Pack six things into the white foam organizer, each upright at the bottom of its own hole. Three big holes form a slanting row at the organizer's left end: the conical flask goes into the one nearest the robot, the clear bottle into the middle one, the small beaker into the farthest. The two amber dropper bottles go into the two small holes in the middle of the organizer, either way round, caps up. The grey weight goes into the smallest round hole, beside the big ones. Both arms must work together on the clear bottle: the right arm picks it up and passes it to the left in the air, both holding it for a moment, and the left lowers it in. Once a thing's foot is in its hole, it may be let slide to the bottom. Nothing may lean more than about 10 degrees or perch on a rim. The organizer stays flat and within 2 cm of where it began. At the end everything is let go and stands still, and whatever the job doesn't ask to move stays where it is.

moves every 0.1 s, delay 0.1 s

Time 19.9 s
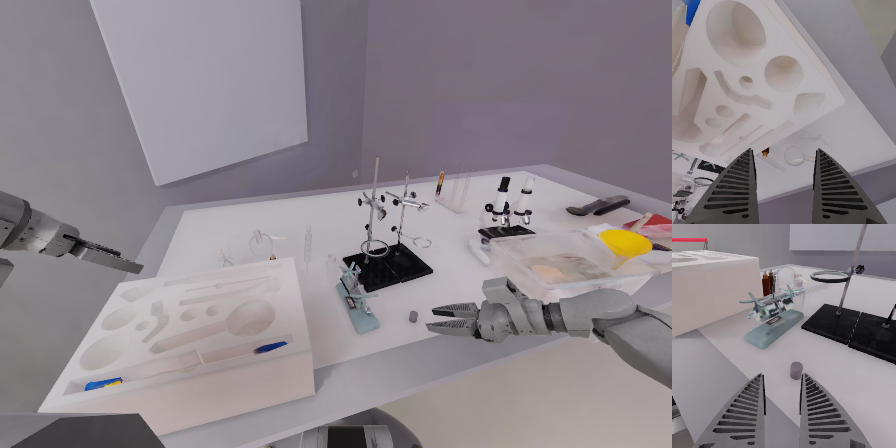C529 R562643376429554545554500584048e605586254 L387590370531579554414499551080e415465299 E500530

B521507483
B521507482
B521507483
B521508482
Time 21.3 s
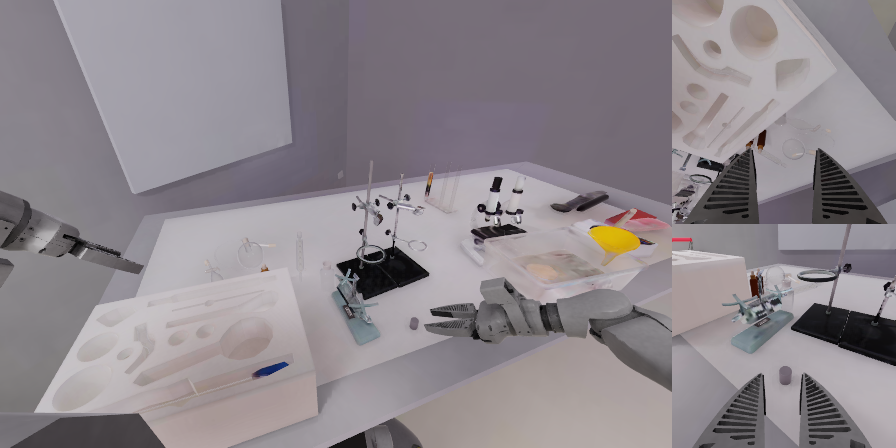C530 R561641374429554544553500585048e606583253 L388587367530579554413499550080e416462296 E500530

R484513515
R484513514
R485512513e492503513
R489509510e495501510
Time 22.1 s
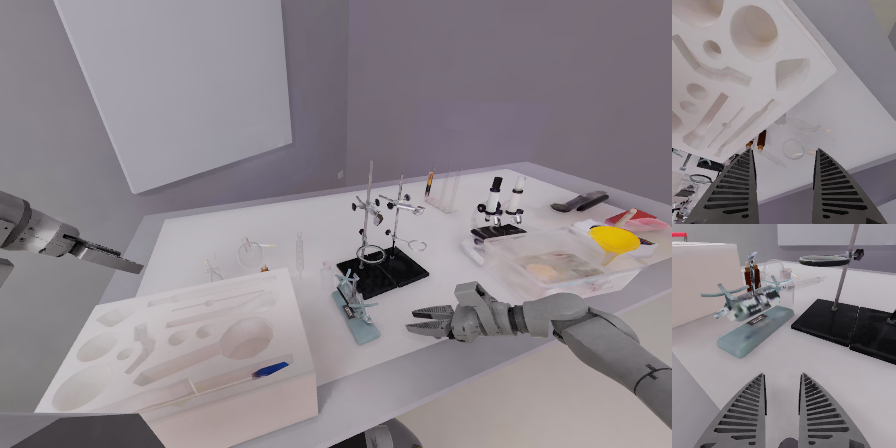C530 R552649381429554544553500585044e600586260 L388587367530579554413499550080e416462296 E500530

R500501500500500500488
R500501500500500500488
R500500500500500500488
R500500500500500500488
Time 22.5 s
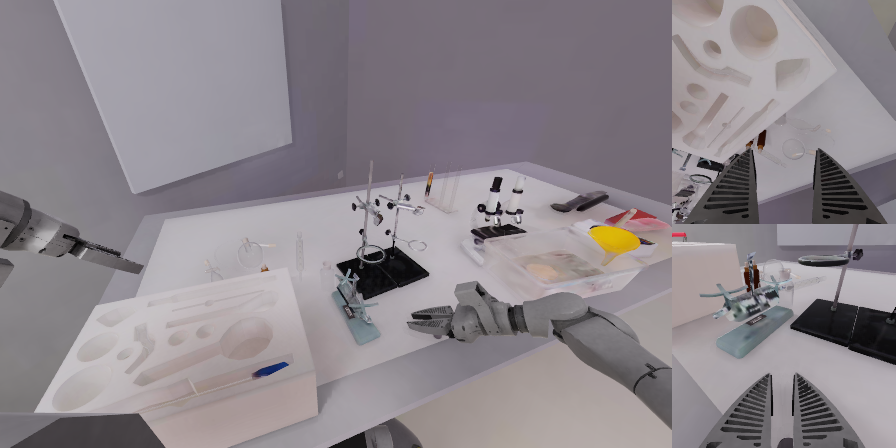C530 R552649381429554544553500585024e600586260 L388587367530579554413499550080e416462296 E500530

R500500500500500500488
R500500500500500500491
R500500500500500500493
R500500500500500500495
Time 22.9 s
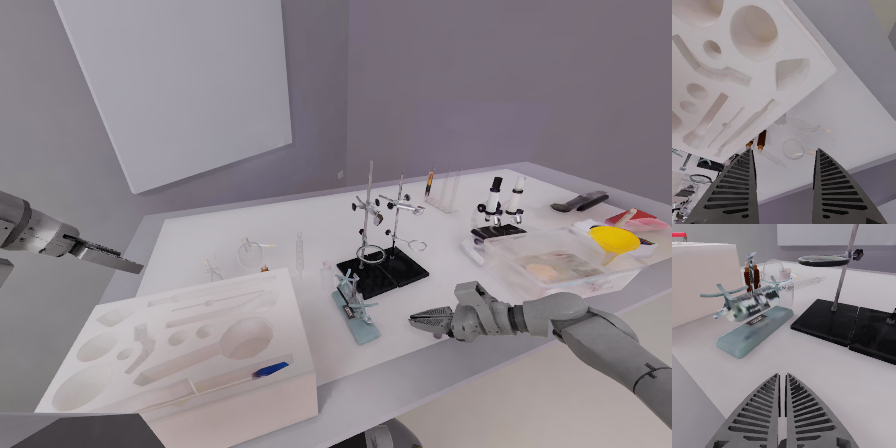C530 R552649381429554544553500585004e600586260 L388587367530579554413499550080e416462296 E500530

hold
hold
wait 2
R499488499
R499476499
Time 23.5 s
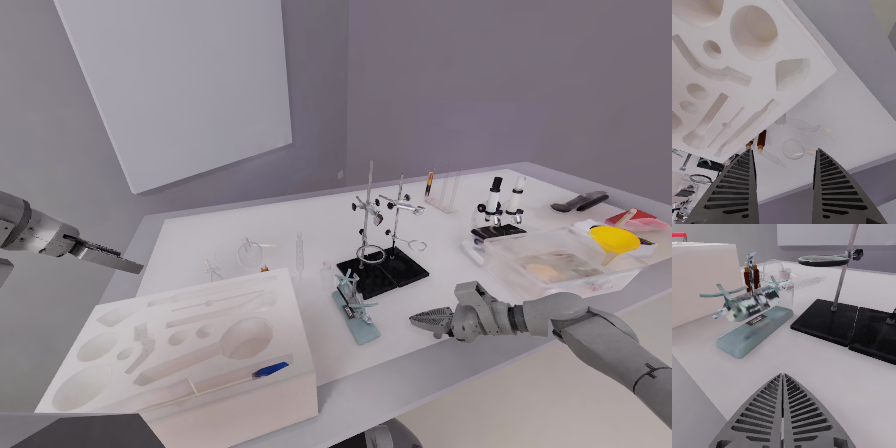C530 R552648381429554544553500585000e601586260 L388587367530579554413499550080e416462296 E500530

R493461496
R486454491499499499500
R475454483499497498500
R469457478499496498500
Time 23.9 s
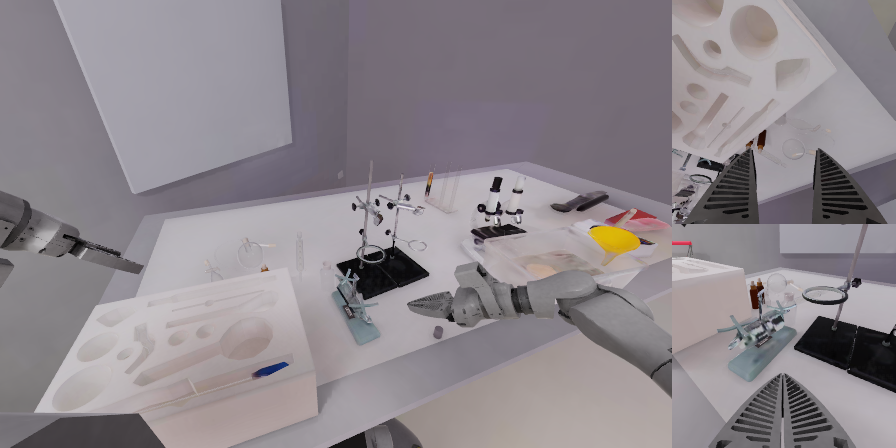C530 R547632380428554543552500586000e605583257 L388587367530579554413499550080e416462296 E500530

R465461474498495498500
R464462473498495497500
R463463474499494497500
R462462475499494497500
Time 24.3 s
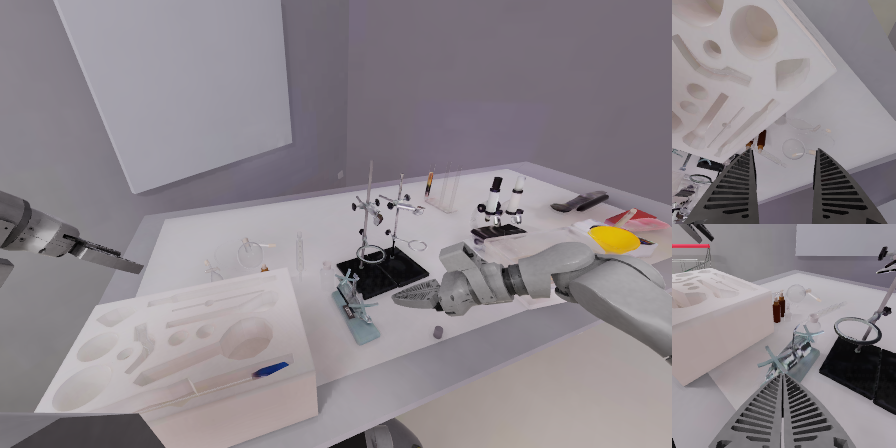C530 R533617370427557537545500589000e609580257 L388587367530579554413499550080e416462296 E500530

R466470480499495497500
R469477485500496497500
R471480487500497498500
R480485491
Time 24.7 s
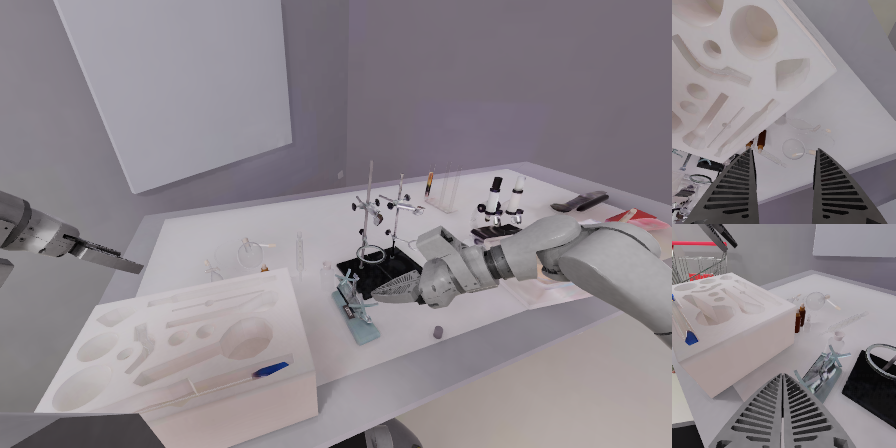C530 R519606362427561531539500592000e609579263 L388587367530579554413499550080e416462296 E500530

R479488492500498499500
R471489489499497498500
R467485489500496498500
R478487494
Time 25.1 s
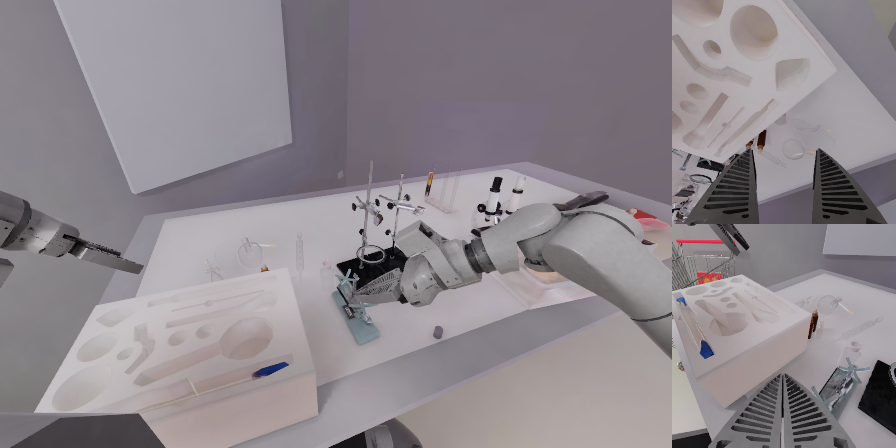C530 R509602357427563527536501593000e606579269 L388587367530579554413499550080e416462296 E500530

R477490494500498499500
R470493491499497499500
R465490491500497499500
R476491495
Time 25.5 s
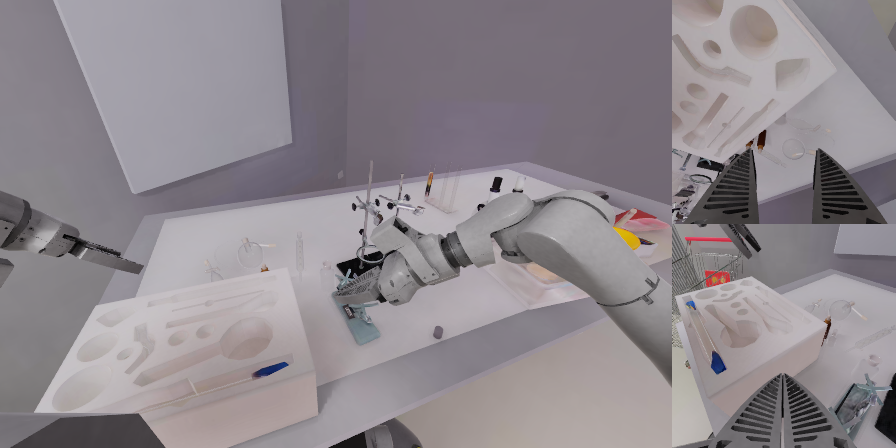C530 R498600354427564524532501595000e600580277 L388587367530579554413499550080e416462296 E500530

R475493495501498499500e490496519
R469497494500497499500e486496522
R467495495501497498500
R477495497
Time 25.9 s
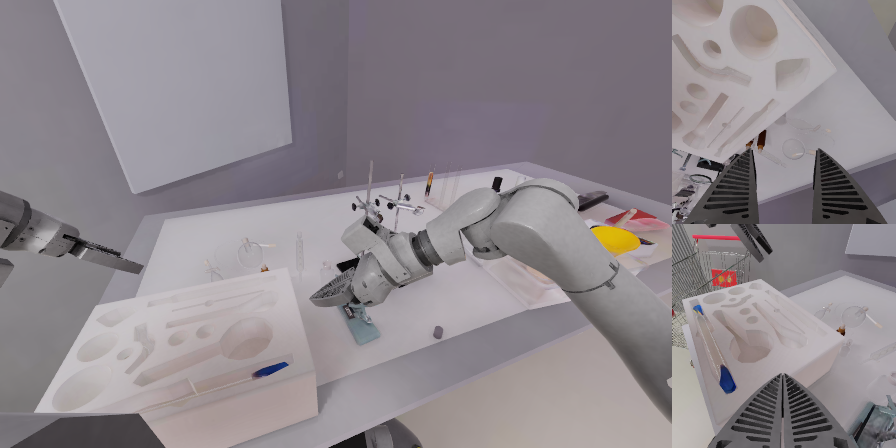C530 R486599350427566521528501596000e595579285 L388587367530579554413499550080e416462296 E500530

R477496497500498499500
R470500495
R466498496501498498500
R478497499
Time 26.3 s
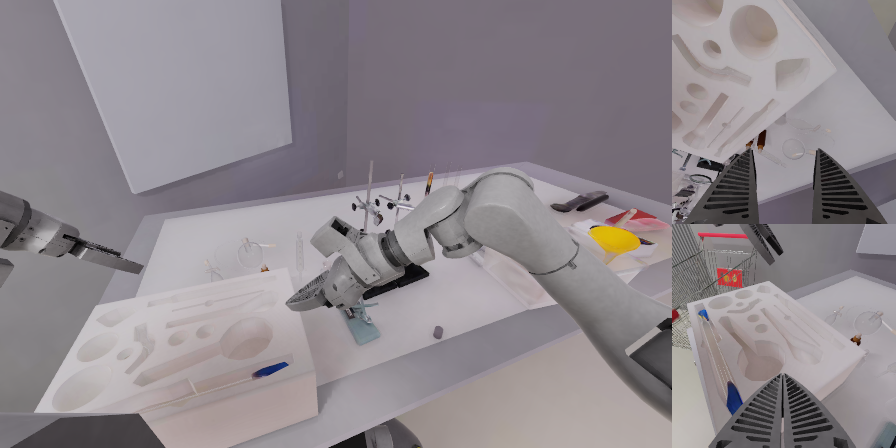C530 R474599347428567518525501597000e589577293 L388587367530579554413499550080e416462296 E500530

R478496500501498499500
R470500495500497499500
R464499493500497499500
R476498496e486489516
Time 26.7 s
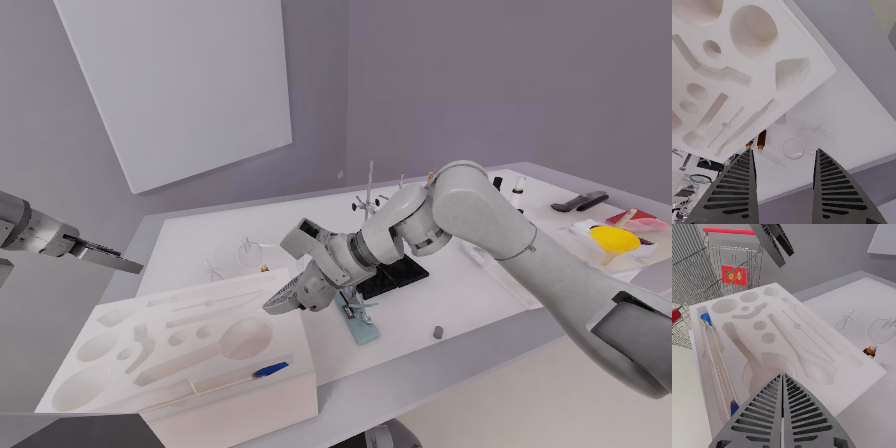C530 R463599345428568516522500598000e583574300 L388587367530579554413499550080e416462296 E500530

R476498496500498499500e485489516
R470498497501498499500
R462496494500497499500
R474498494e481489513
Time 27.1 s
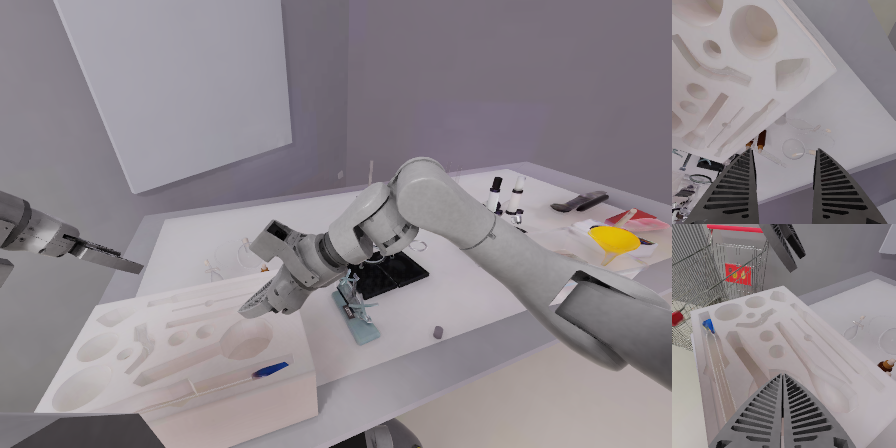C530 R452600343429569513519500598000e575571306 L388587367530579554413499550080e416462296 E500530

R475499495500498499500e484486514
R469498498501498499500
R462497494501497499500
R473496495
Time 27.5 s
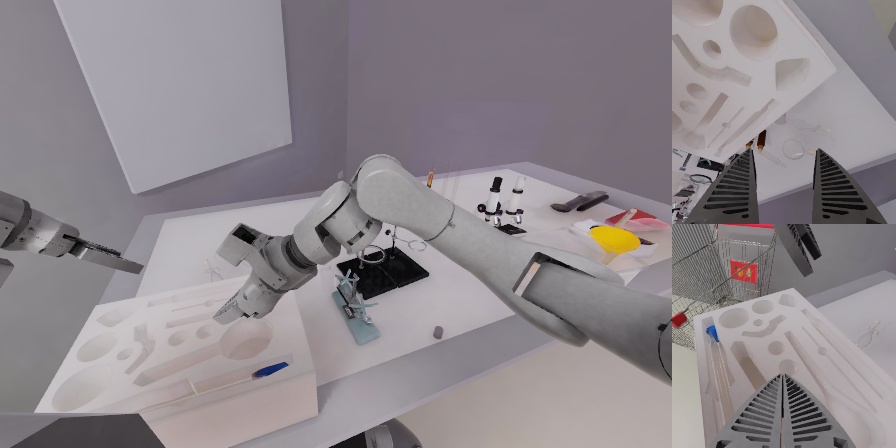C530 R440601341430571510515501599000e566567310 L388587367530579554413499550080e416462296 E500530

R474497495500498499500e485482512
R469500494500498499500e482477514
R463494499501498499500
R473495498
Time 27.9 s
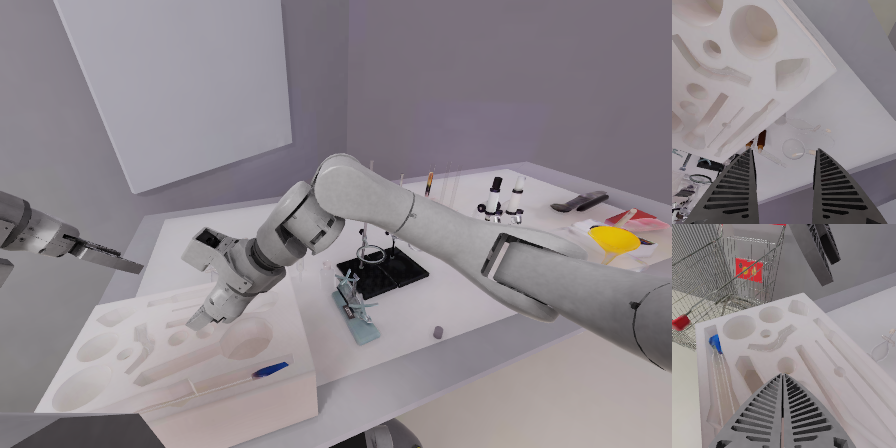C530 R429602338432573508512501599000e557561314 L388587367530579554413499550080e416462296 E500530

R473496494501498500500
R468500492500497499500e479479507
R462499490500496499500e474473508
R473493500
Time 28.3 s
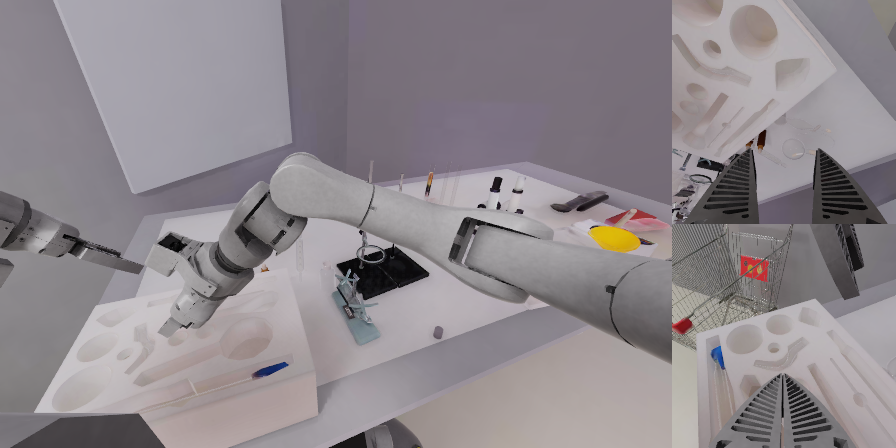C530 R417603335433574505509501600000e548556316 L388587367530579554413499550080e416462296 E500530

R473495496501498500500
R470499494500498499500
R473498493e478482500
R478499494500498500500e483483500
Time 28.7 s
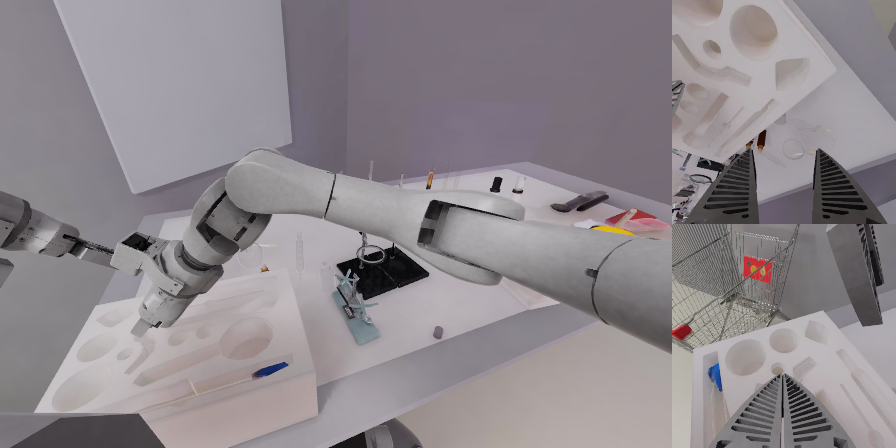C530 R406602333434575504506500600000e538549316 L388587367530579554413499550080e416462296 E500530

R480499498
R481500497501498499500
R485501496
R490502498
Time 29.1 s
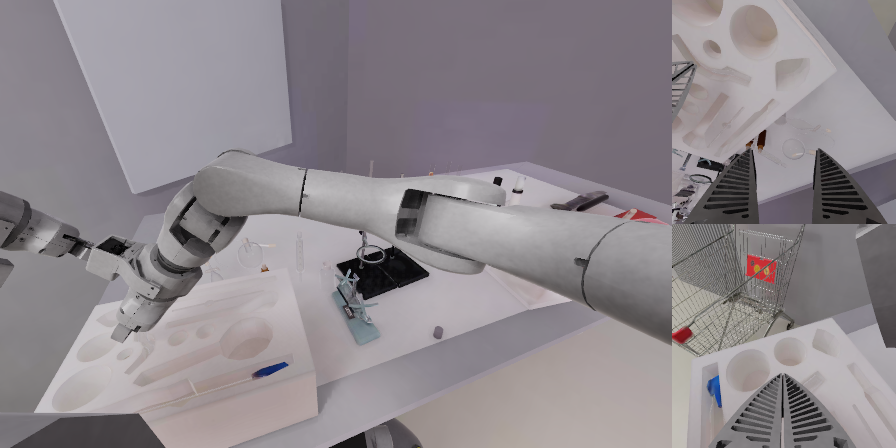C530 R399603332434575502504500600000e532545315 L388587367530579554413499550080e416462296 E500530

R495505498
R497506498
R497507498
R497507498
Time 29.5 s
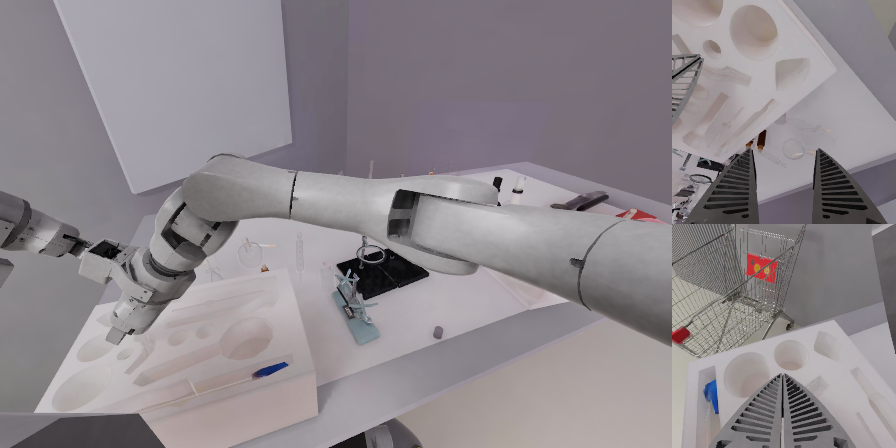C530 R397605332434575503503499600000e530544314 L388587367530579554413499550080e416462296 E500530

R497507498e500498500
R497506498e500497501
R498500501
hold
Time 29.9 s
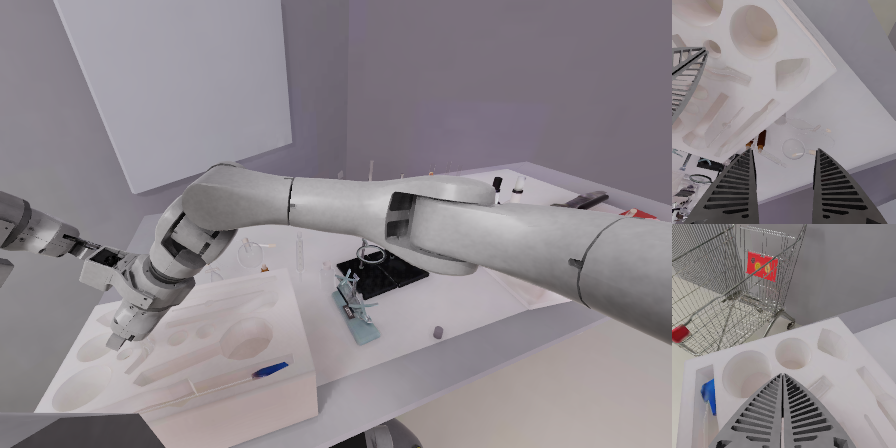C530 R396607331434575502503500600000e530544314 L388587367530579554413499550080e416462296 E500530

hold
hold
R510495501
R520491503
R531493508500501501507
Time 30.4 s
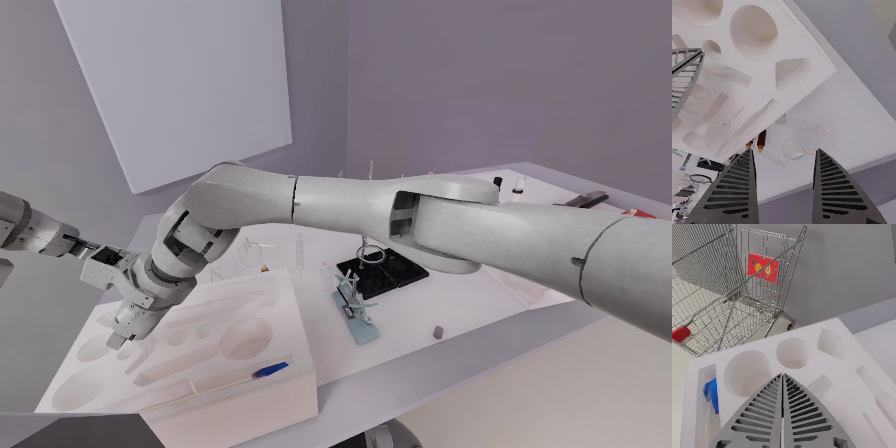C530 R398606331434575502503500600000e533545315 L388587367530579554413499550080e416462296 E500530

R536497510500502502507
R538500510499503502507
R538501509499504503507
R539502510500504503507
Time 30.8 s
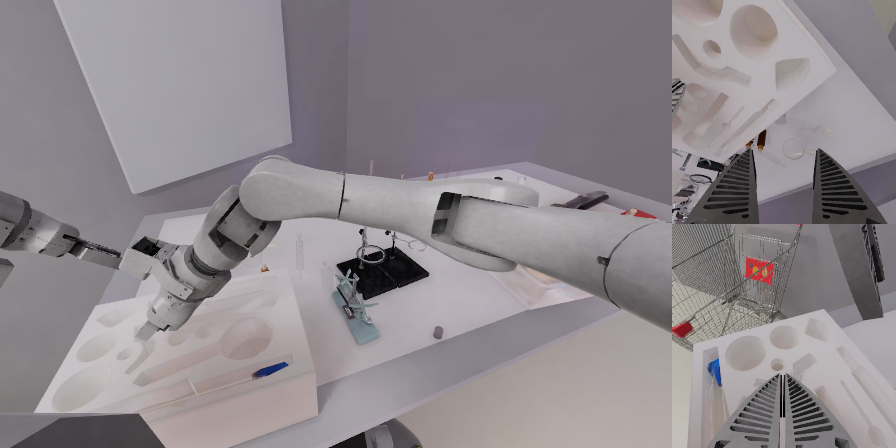C530 R411603335432573504505499600003e546548319 L388587367530579554413499550080e416462296 E500530

R539503509500504503505
R524502506499503502500
R524502506499503503506
R530499508500504504506
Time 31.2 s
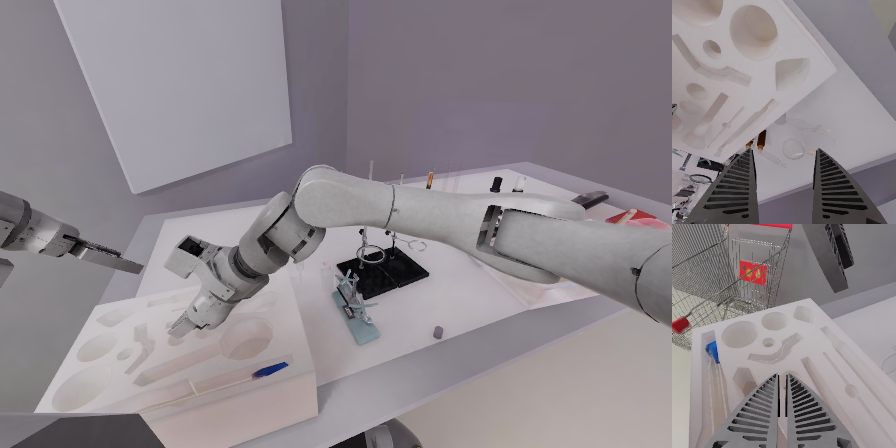C530 R423604337429570507510500600010e561553319 L388587367530579554413499550080e416462296 E500530

R537501511500505504500
R524502507500503502500e526512490
R524502507500503503507e526512488
R532503505500503503507
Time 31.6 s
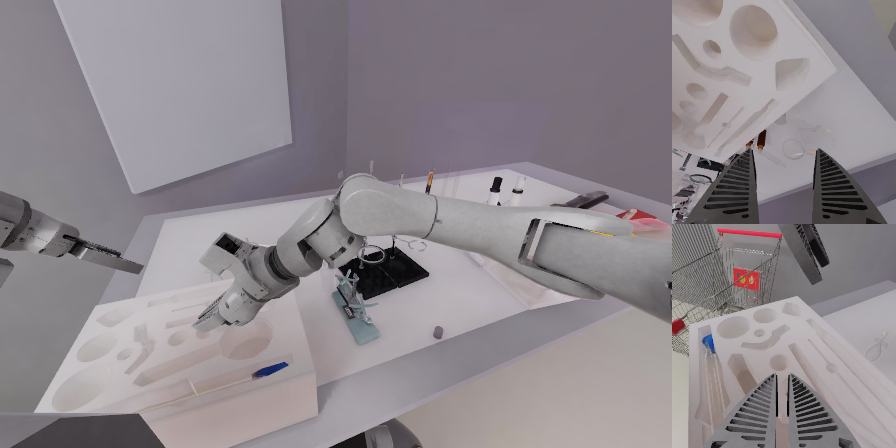C530 R434603341426567511514500599015e574556316 L388587367530579554413499550080e416462296 E500530

R538503508500504504500
R524501506500503502500
R525502506500503502506
R531500508500503503506
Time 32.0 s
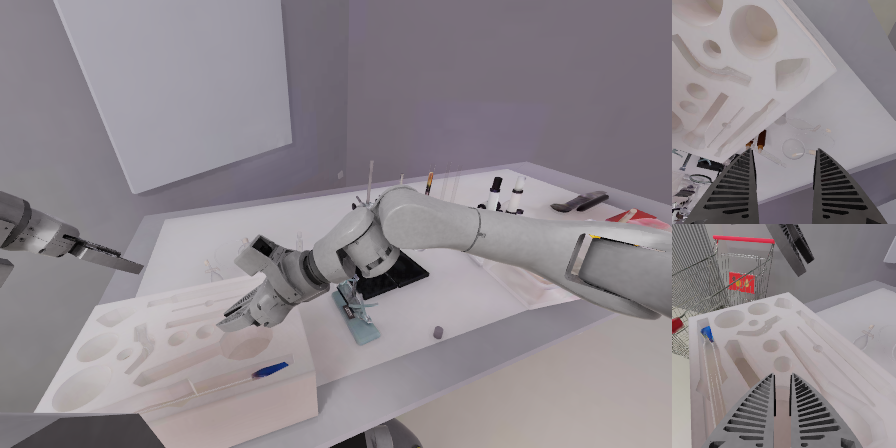C530 R445604343424564514518500598021e587559311 L388587367530579554413499550080e416462296 E500530

R538502510500504504500
R524501507501503503500e524506481
R524502506501503502507e523505479
R531503504500503503507
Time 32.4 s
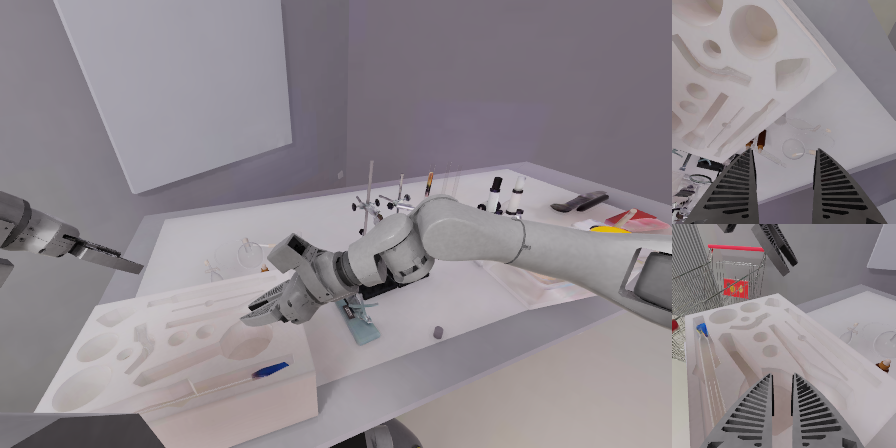C530 R456603346422560518522499598026e599559303 L388587367530579554413499550080e416462296 E500530

R538503508500504504500
R525503506500503502500
R525503506500503502507
R531500507501503503506
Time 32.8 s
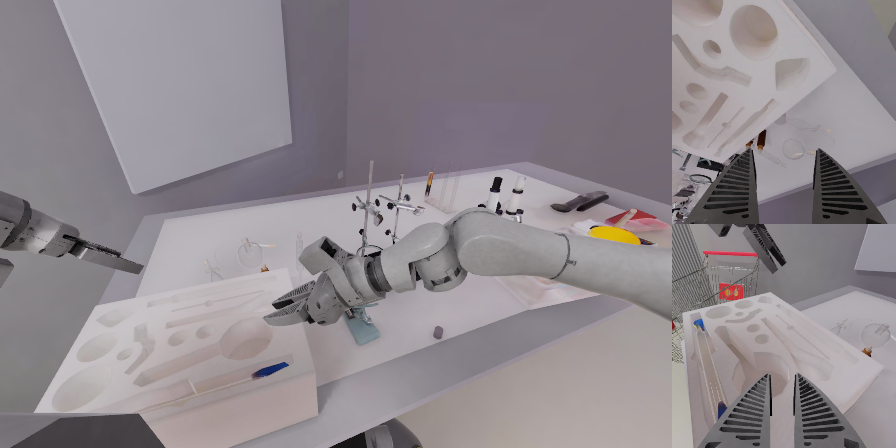C530 R467604348420557521526500597032e610558294 L388587367530579554413499550080e416462296 E500530

R538502509501505503500
R525503505500503502500
R525505505500503501506
R531504507501503502506
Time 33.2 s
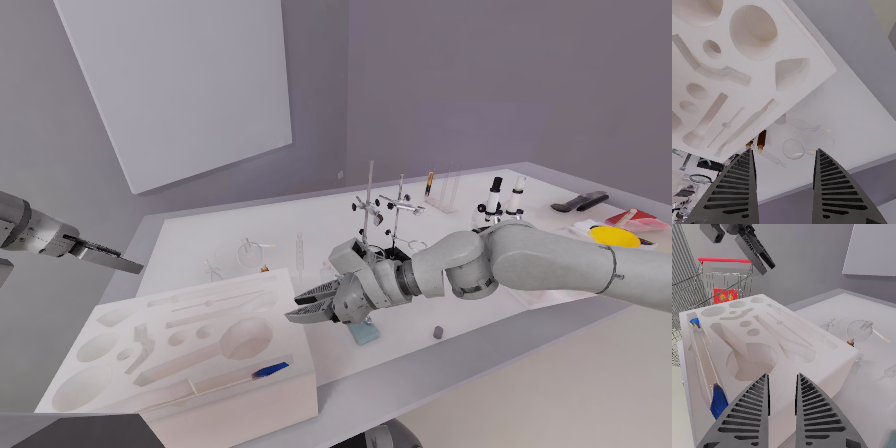C530 R478604351419554525530500595037e618555285 L388587367530579554413499550080e416462296 E500530

R538505508501504502500
R525504505
R525505505500502501500e510496479
R531506506501502502500e511494475
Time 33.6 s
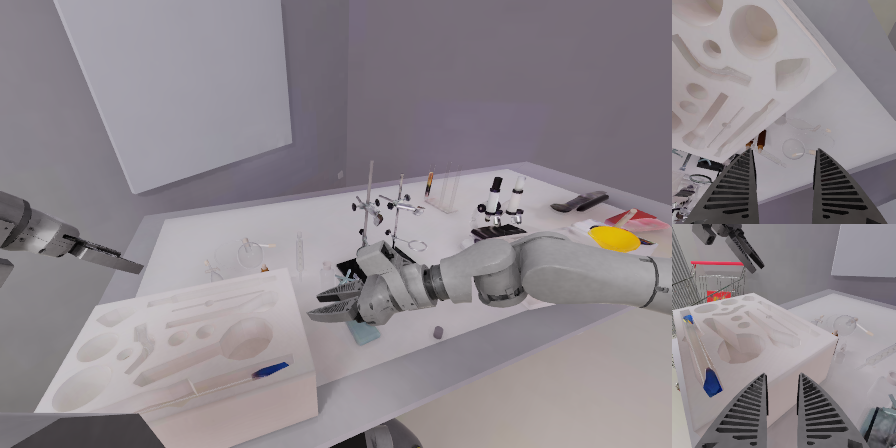C530 R489605354419551529533500594041e624551276 L388587367530579554413499550080e416462296 E500530

R539514505500504501500
R525510503
R525508505500502500506
R531509505500502501506
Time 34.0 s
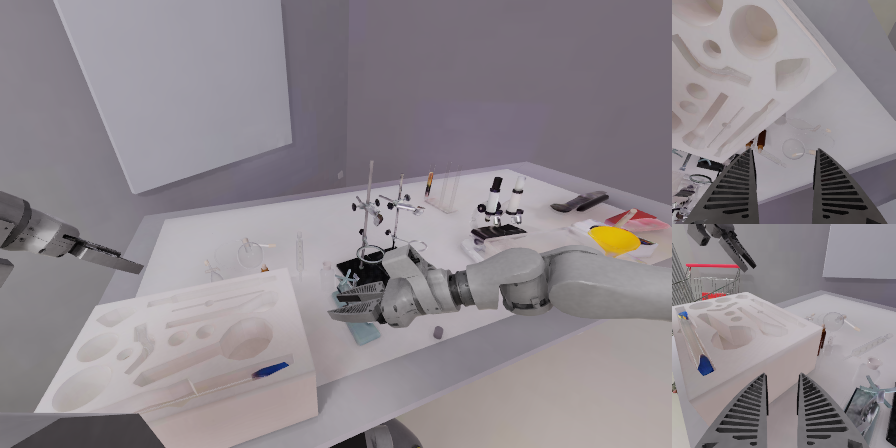C530 R500608356419549532536500593042e628548269 L388587367530579554413499550080e416462296 E500530

R538512507500503500500
R525510503
R524511503500502499500
R530513504500502500500
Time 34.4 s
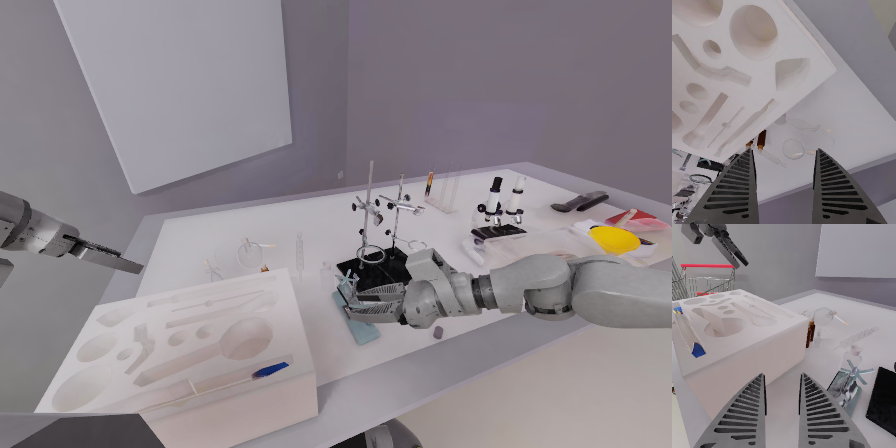C530 R511610358420549534539500592046e631545264 L388587367530579554413499550080e416462296 E500530

R537516505499503500500
R524511503
R523512502499502499500
R529513503500502499500
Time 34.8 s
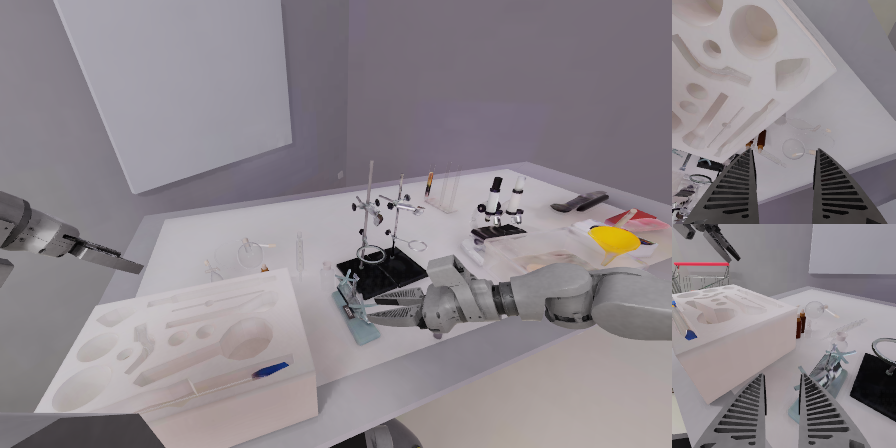C530 R522613361421548537542499591046e632543260 L388587367530579554413499550080e416462296 E500530

R536530494496503499500
R522530487495501499500
R522521495497501499500
R528515502499502499500
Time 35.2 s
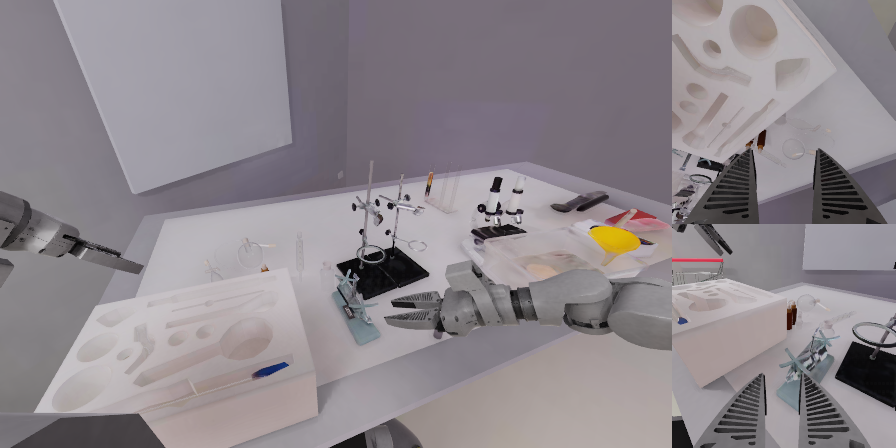C530 R532619362422550538544500590046e632545256 L388587367530579554413499550080e416462296 E500530

R535517505500503498500
R522516498
R522515499
R529514503499501499500
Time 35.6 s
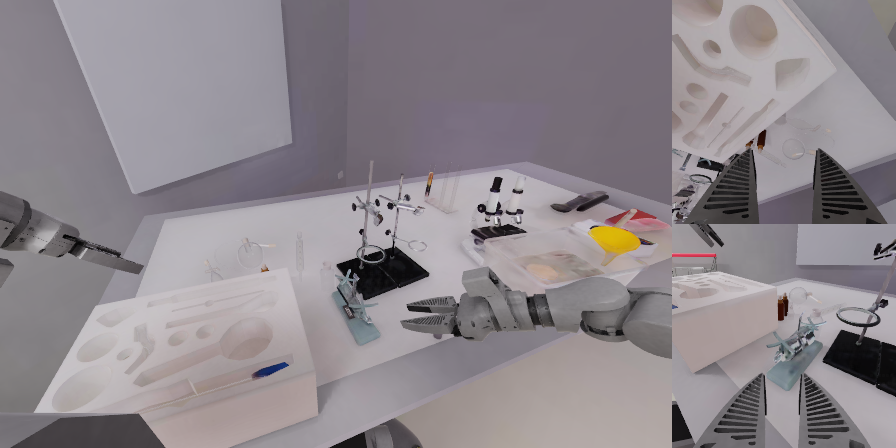C530 R542624363424551540546500589046e632546254 L388587367530579554413499550080e416462296 E500530

R535517504499502499500
R521511502
R521511502499502499500
R527514502
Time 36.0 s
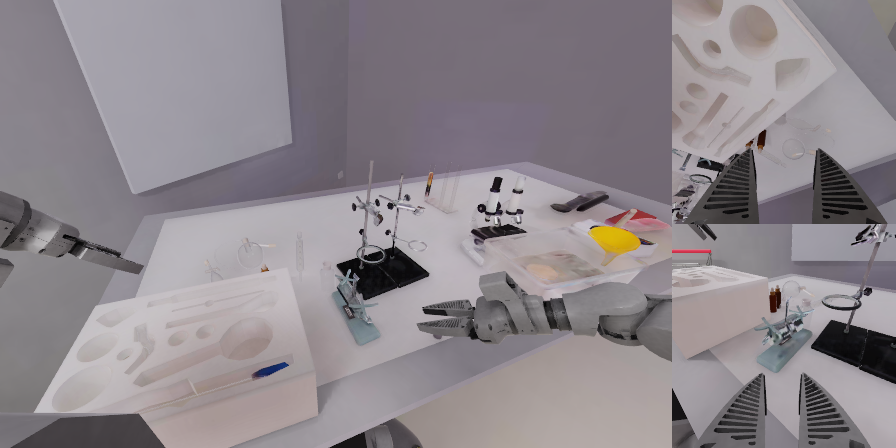C530 R553629365425552541548500588046e631547253 L388587367530579554413499550080e416462296 E500530

R534517504499502499500e494517494
R521511503e495516494
R518519494497502500500
R520518496498502499500
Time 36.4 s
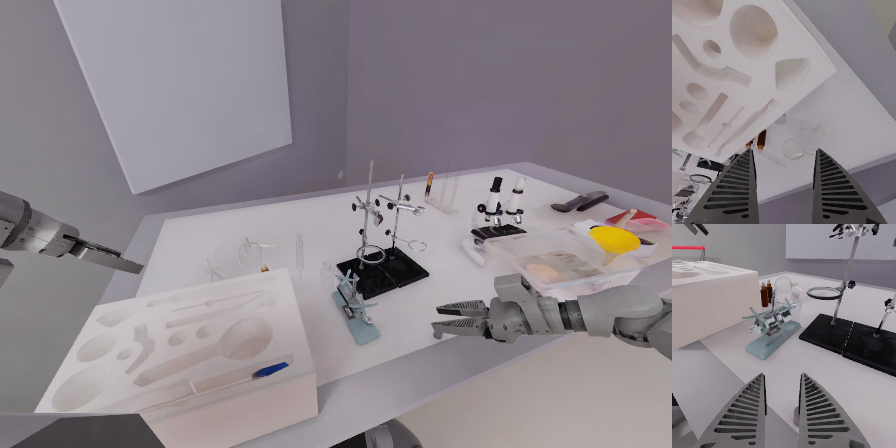C530 R563632367426552543550500587046e630552253 L388587367530579554413499550080e416462296 E500530

R522511503
R517509501e494515497
R514507501e493515497
R508510497498501500500
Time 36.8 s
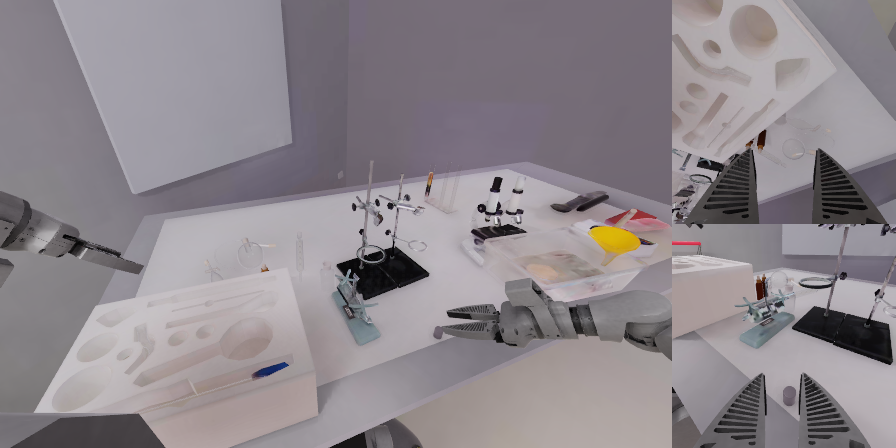C530 R570635368427553544551499586046e628555252 L388587367530579554413499550080e416462296 E500530

R507508497
R508504500
R508504501500501499500e495511497
R506503502e494512496
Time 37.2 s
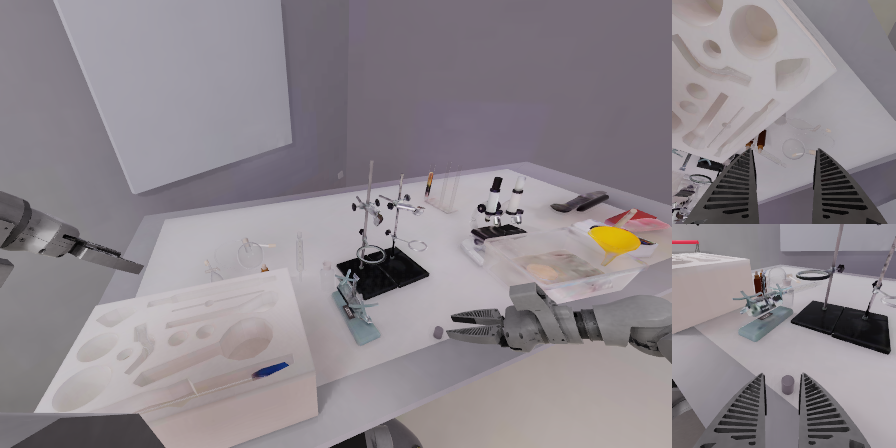C530 R573637368428554544552499586046e627558252 L388587367530579554413499550080e416462296 E500530

R505510494
R507508496
R507504500
R503501501
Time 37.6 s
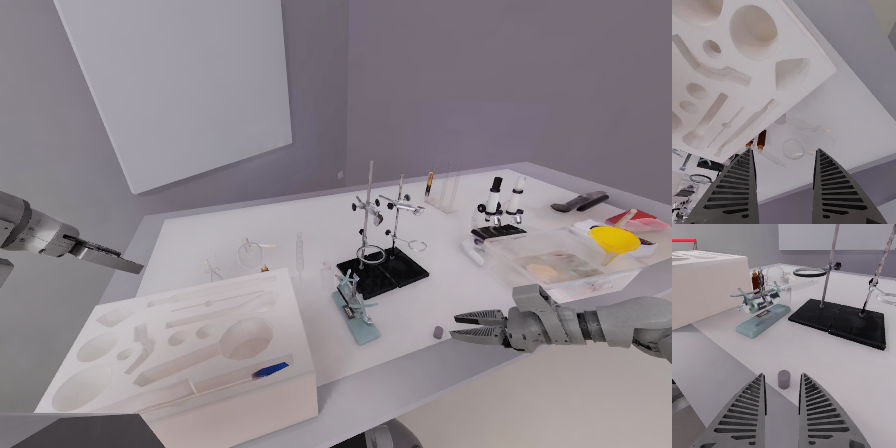C530 R576639368428554544552500585046e625561252 L388587367530579554413499550080e416462296 E500530

hold
Re498504497
Re498504497
R500503497
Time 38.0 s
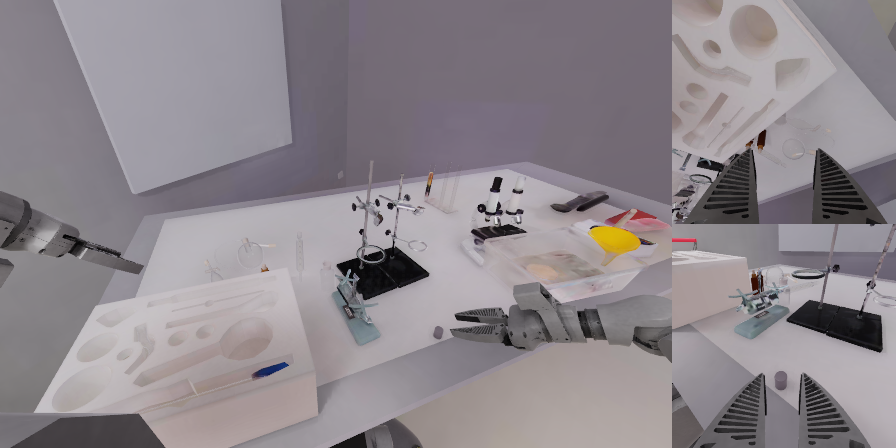C530 R576639369428554544552499585046e625562252 L388587367530579554413499550080e416462296 E500530

R501503498
R501501499
hold
hold
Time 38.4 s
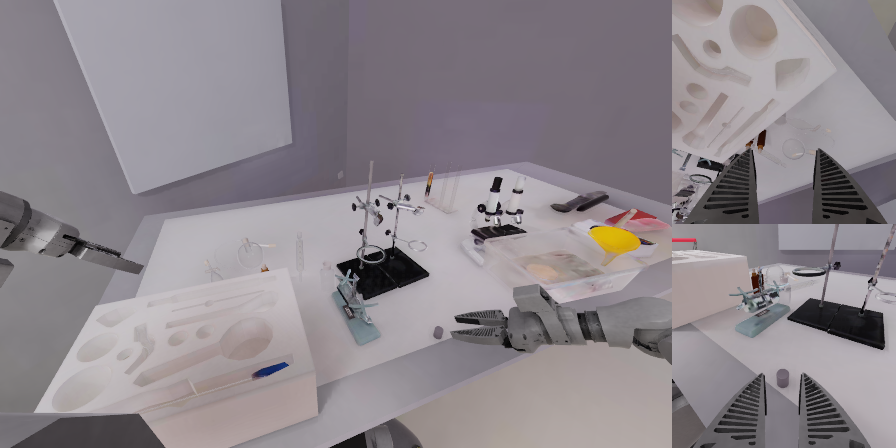C530 R576640368428554544552500585046e625562252 L388587367530579554413499550080e416462296 E500530

hold
hold
R493507504
R486514508
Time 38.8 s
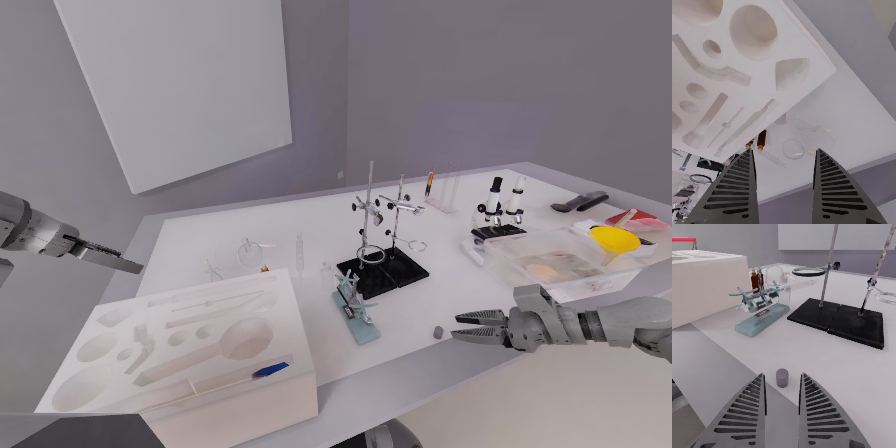C530 R576640368428554544552500585046e624563252 L388587367530579554413499550080e416462296 E500530

R481517513
R480516517
R485512515
R489507512
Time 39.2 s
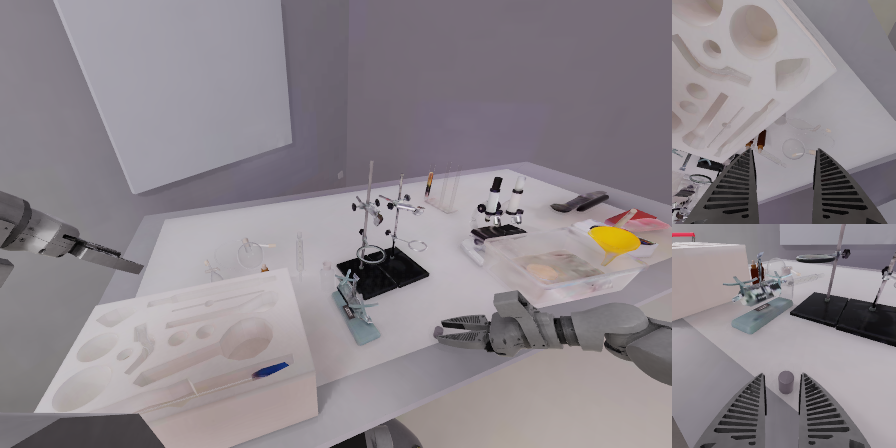C530 R569648371428555543552500586046e620569255 L388587367530579554413499550080e416462296 E500530

R495503507500501500494
R499500504500501500494
R500499502501501500488
R500499502501501500488
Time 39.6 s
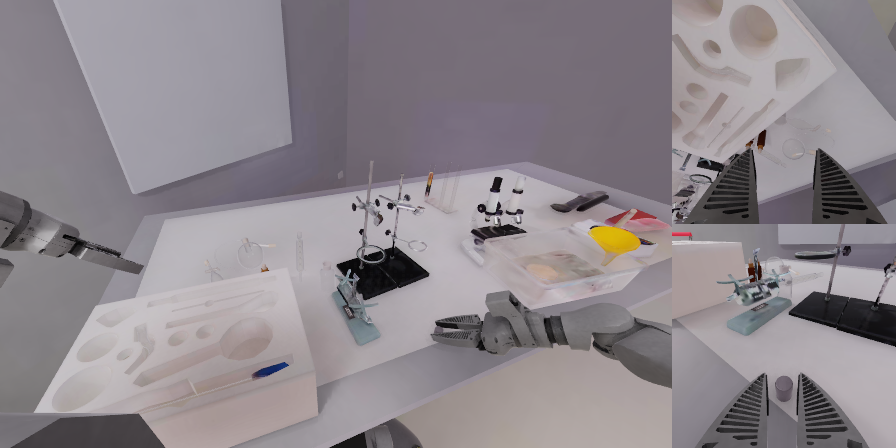C530 R567649373428555544552500585037e618571257 L388587367530579554413499550080e416462296 E500530

R500498501500500500488
R501497502500500500488
R501498502501500500488
R500500500500500500488
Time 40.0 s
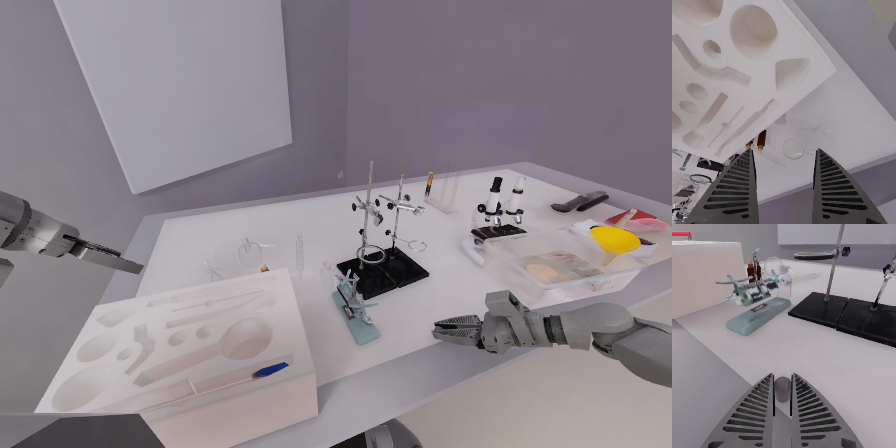C530 R567649373429555544552500585021e618571257 L388587367530579554413499550080e416462296 E500530

R500500500500500500494
R500500500500500500494
R499488500500500500494
R499476500500500500504
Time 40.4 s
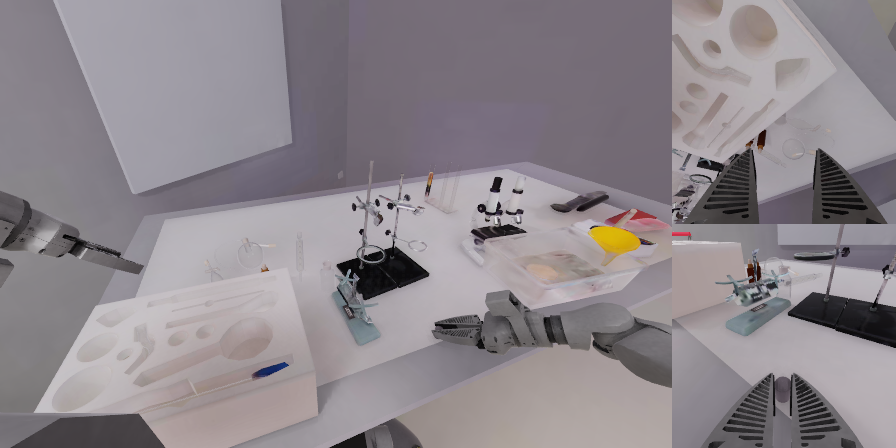C530 R567648374429554544552500585021e619570256 L388587367530579554413499550080e416462296 E500530

R493463496
R485457491
R489476489e510486490
R497498490e500500495
